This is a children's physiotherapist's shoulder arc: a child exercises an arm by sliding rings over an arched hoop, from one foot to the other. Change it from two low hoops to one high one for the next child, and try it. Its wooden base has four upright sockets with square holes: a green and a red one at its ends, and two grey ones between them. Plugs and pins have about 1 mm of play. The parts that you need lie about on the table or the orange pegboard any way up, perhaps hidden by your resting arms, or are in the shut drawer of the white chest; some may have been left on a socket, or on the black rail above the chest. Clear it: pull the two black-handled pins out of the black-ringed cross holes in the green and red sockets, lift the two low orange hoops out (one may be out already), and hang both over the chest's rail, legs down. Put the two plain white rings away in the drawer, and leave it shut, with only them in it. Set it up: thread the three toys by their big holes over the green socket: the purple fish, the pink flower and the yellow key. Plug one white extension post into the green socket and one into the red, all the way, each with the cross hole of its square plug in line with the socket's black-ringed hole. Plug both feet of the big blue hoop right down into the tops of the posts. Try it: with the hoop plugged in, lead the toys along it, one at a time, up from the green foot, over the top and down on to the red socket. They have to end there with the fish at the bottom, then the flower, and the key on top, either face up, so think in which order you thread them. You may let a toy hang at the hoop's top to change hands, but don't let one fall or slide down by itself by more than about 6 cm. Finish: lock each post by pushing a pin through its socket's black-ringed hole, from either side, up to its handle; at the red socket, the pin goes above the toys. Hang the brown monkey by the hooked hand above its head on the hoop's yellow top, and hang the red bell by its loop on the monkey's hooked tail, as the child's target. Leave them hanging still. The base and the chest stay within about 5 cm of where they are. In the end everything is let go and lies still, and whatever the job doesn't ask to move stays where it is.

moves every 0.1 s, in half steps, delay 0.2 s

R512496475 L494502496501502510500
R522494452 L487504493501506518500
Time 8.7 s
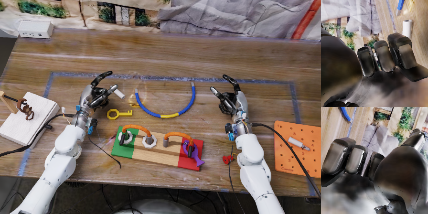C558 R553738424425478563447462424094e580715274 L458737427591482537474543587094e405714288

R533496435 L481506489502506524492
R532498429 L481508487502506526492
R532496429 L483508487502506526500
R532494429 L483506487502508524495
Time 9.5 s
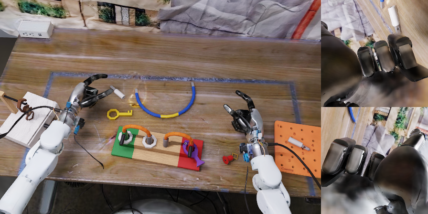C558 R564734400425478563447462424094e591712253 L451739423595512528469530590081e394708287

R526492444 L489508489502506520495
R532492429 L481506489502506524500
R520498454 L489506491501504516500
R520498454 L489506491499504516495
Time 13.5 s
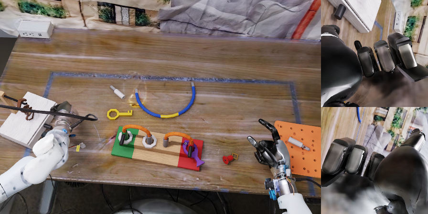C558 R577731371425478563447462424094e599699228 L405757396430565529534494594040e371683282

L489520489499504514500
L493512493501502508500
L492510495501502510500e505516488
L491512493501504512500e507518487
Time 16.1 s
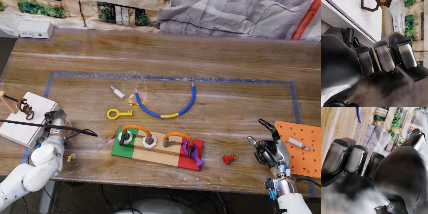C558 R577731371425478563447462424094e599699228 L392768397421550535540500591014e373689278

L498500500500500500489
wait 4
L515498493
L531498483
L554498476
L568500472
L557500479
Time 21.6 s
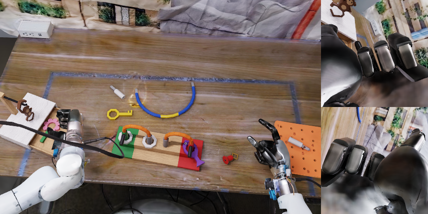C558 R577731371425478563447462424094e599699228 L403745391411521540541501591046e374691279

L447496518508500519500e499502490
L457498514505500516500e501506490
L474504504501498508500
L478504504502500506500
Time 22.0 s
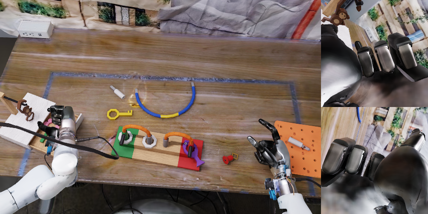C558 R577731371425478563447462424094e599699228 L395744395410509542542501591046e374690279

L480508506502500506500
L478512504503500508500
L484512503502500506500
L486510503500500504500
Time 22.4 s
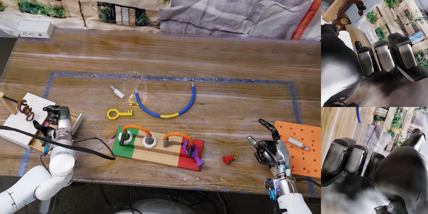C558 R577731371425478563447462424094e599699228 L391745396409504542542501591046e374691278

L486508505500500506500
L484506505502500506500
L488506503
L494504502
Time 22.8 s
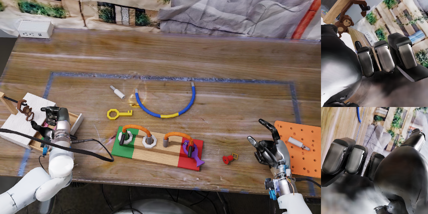C558 R577731371425478563447462424094e599699228 L388746397409500542542502591046e375692278

hold
hold
hold
hold
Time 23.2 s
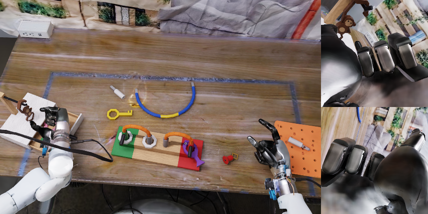C558 R577731371425478563447462424094e599699228 L388747397409500542542502591046e375692278

L486498505
L473496510
L465496513500498502500
L469496511
L477498508
L479496508
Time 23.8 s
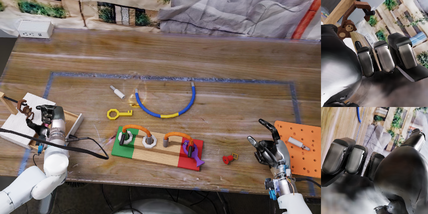C558 R577731371425478563447462424094e599699228 L383747399409500542542502591046e374690279

L482498505
L484498505
L484498505
L482498505
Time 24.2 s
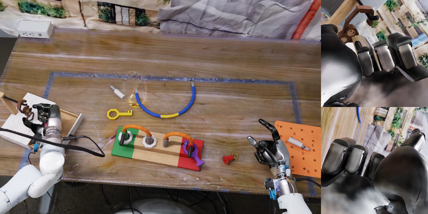C558 R577731371425478563447462424094e599699228 L380746400409500542542502591046e373690279

L486498505
L492498503500498502460
L498498500500498500460
L500500500500500500479
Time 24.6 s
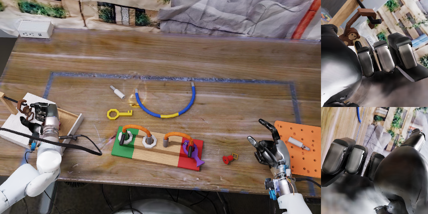C558 R577731371425478563447462424094e599699228 L378746401409499542541502591024e373689279

L502502500500500500482
L500500500500500500482
L500500498500500500482
hold
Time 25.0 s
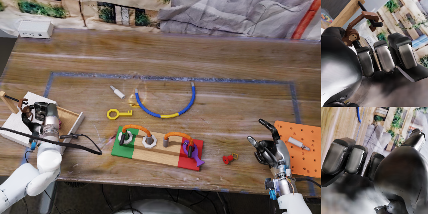C558 R577731371425478563447462424094e599699228 L378746401409499541541502591021e373689279

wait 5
L500492500
L500482500
L506474500
L512474497
L523484492
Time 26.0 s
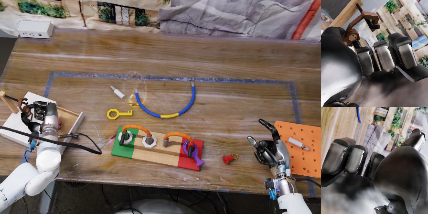C558 R577731371425478563447462424094e599699228 L378743401409499541541502591021e373688279

L531492487
L539496487498500496490
L545496486498500494490
L554484492493500485490e504506498
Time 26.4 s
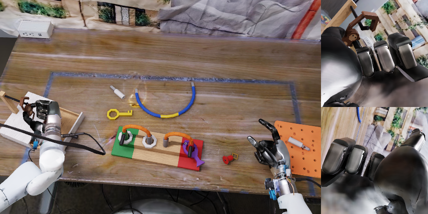C558 R577731371425478563447462424094e599699228 L383741399409500541541502591021e372687279

L562474497488500475490e500498502
L566456503489500467490
L567450505487500465490
L541458509494500480490
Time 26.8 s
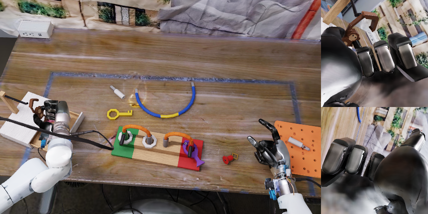C558 R577731371425478563447462424094e599699228 L395739397410519539540504591021e373687280

L539456511496500480490
L552466502487498469490
L541462507494500478490e509510511
L537456511496500480490e511512517
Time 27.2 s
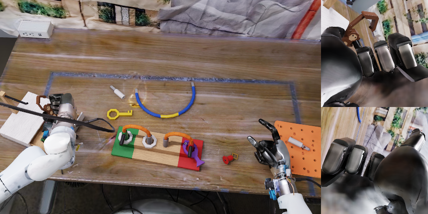C558 R577731371425478563447462424094e599699228 L405734396415540535540504591021e373686283

L552466502486498471490
L539466507492498479490
L539462513496498480490
L556476503488498473490
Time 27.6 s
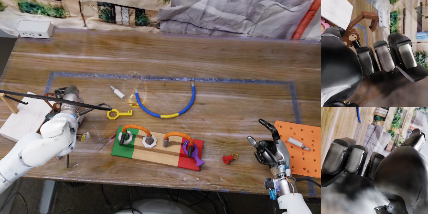C558 R577731371425478563447462424094e599699228 L413727397422554532540503591021e375688287

L547474508492500479490
L545478510496498480490
L560490503490498477490e519504533
L570492502490500475490e519502539
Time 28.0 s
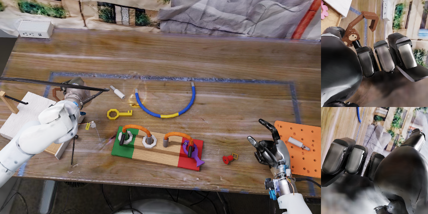C558 R577731371425478563447462424094e599699228 L423724397432568527540504592021e378690292

L567492505492498479490
L572498502490498477490
L578498502488500475490
L545496504493500485490e506488526
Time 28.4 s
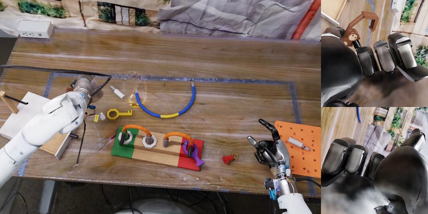C558 R577731371425478563447462424094e599699228 L438724396445581521540504592021e382691298

L545496504495498484490e500482524
L556498503492498481490
L576500500490500477490
L546500502493500487490
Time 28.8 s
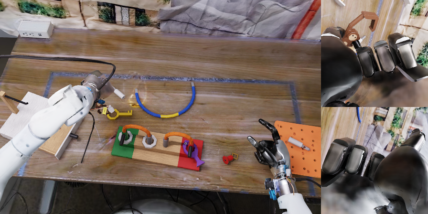C558 R577731371425478563447462424094e599699228 L449724396456588515540504592021e386691303

L546500502493500487490e506488522
L560502501490498481490e508486525
L572502502490500479490
L546502500495500486490
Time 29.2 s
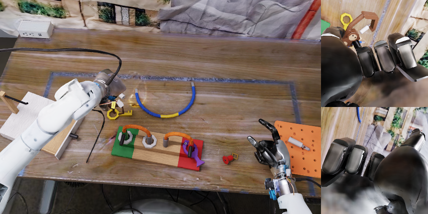C558 R577731371425478563447462424094e599699228 L460724396467594509539505592021e390693307

L546506502497500490490
L560512501495500488490e520498522
L578516498493500485490e524496528
L548510500495500492490
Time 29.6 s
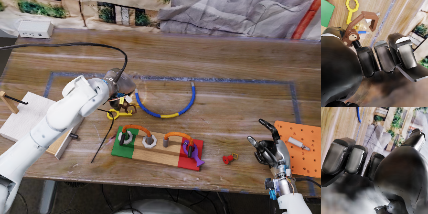C558 R577731371425478563447462424094e599699228 L472725396477597505540505592021e394693311

L550514500496500494490
L562518501497500492490
L574522498495500490490e534504521
L552518498496500494490e520494518
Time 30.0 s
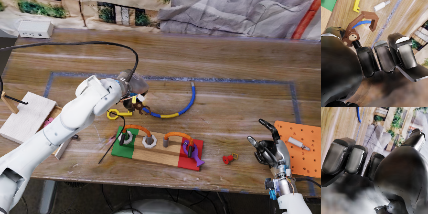C558 R577731371425478563447462424094e599699228 L483728396483598502539505592021e398694315

L550516500498500494490
L564518501497500492490
L574522498495502492490
L552516500498502494490
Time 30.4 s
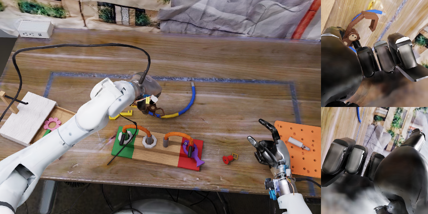C558 R577731371425478563447462424094e599699228 L494732396488599500539505592021e404695318

L550516502498500494490e525498516
L560520501497498492490e534498517
L574524498495500492490
L554518496496502494490
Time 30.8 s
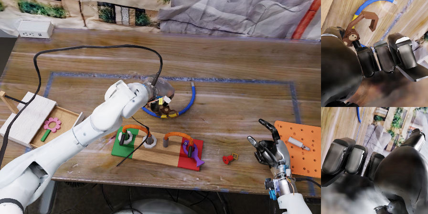C558 R577731371425478563447462424094e599699228 L506735396493600498539505592021e411696320

L548522500
L554530504500500498490
L568540497498500496490
L544528498
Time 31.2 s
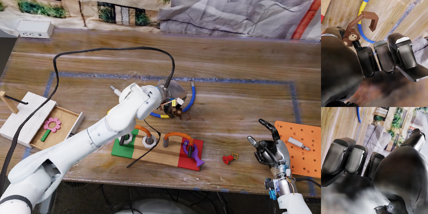C558 R577731371425478563447462424094e599699228 L517740396496600496540505591021e419698321

L540532499
L548540502
L560550495
L542536497
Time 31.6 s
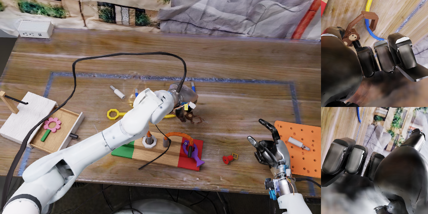C558 R577731371425478563447462424094e599699228 L527747395498600495540505592021e427699321

L540536499
L548540504
L558548497
L540536499
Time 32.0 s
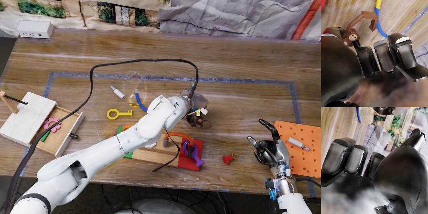C558 R577731371425478563447462424094e599699228 L536755395498600495540505592021e436700321

L530534502
L528532504
L530532500
L526526500
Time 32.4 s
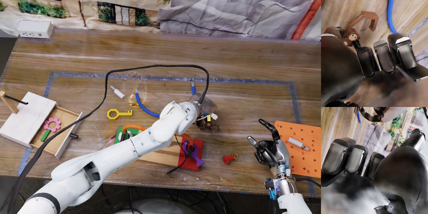C558 R577731371425478563447462424094e599699228 L544762395498600495540506592021e444700320

L520520500
L512514501
L508512501
L506512502
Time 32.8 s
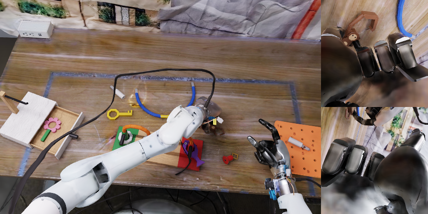C558 R577731371425478563447462424094e599699228 L548767394498600495540506592021e449699319

L508512499
L508512499
L508514499
L506512500
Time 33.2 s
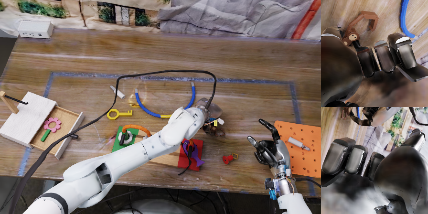C558 R577731371425478563447462424094e599699228 L549769395498600495540506592021e451699319

L504506498
hold
hold
hold
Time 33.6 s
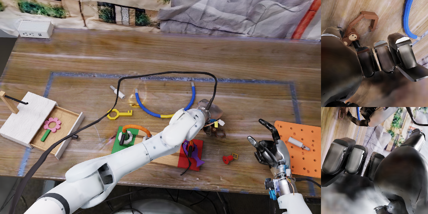C558 R577731371425478563447462424094e599699228 L549771395497600495540506592021e452699319

L502498500500502500522
L502498500500502500522
L500500500502500500519
L500498502
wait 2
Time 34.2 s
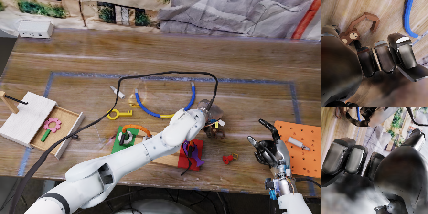C558 R577731371425478563447462424094e599699228 L550770395498600496540505591037e452699319

hold
L498480500
L498458500
L490430499500504500500
L482408501504508500500
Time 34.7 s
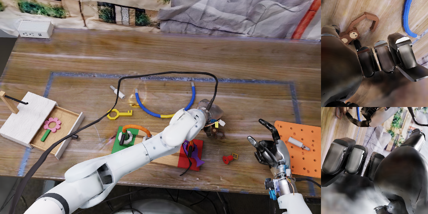C558 R577731371425478563447462424094e599699228 L549768394497600495540506591037e449699320

L464396497508516501500
L453394488510524501500
L441392487512528501500
L439392487512530503500
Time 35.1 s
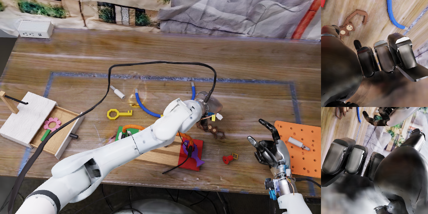C558 R577731371425478563447462424094e599699228 L542750392495600498549504587037e439697323

L433404485514532503500
L428416484514534503500
L426440484514532503496
L433452487514530503500
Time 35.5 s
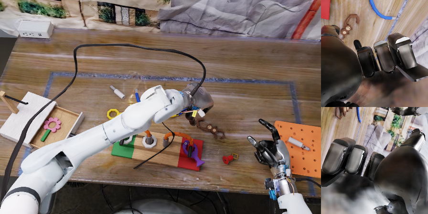C558 R577731371425478563447462424094e599699228 L529733387493600507568499574037e421693326

L445466488510524503500
L445466490510524503500
L441462487512526503500
L443468491510522503500
